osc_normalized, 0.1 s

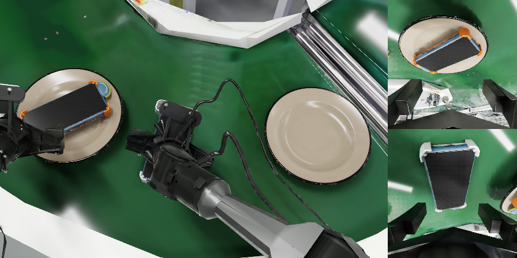R 327 78 78, 51 12 -85, 9 98 19, 83. L 278 317 182, 63 4 -78, -3 100 2, 83. Camera 11 8 871, 41 3 -91, 14 -99 3

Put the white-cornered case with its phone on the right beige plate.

[0.001, -0.004, -0.011, -0.010, 0.003, 0.001, -1.00, 0.001, -0.002, 0.002, 0.000, 0.000, 0.000, -1.00]
